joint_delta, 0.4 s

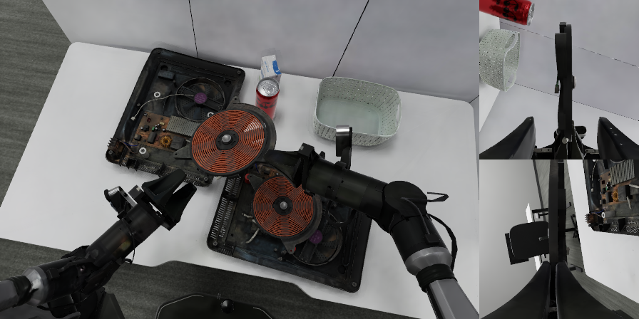R joints 16 88 -56 87 51 -16, 322 -43 286, 32 90 -30, -16 -26 -95, 3. L joints -43 70 -11 -15 -57 -98, 252 111 249, 83 -56 2, 16 27 95, 46. Camera 98 -27 859, 34 7 -94, 20 -98 0

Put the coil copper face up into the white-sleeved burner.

R500500500500500500497 L521623396519482484494
